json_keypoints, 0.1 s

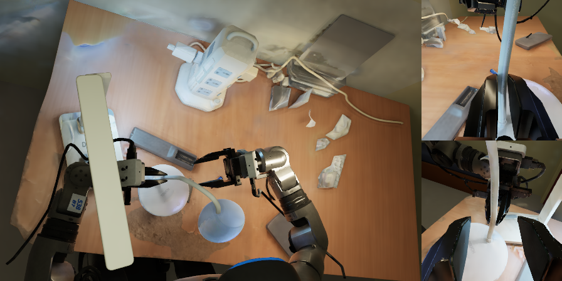R 247 -45 188, -16 98 -13, 97 17 15, 41. L 246 25 137, -4 -99 -11, -100 4 -4, 9. Camera 156 211 867, 21 -38 -90, -8 -93 37
{"right": {"points": [265.4, -162.5, 203.6, 216.9, -50.3, 183.2, 276.6, -39.6, 192.3]}, "left": {"points": [250.1, 144.3, 150.4, 231.1, 25.8, 136.2, 260.0, 24.6, 137.2]}}

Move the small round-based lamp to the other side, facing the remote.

{"right": {"points": [265.5, -162.9, 203.5, 216.8, -50.8, 183.2, 277.3, -40.0, 192.3]}, "left": {"points": [250.1, 143.0, 151.1, 235.1, 24.4, 137.3, 255.0, 23.4, 138.1]}}
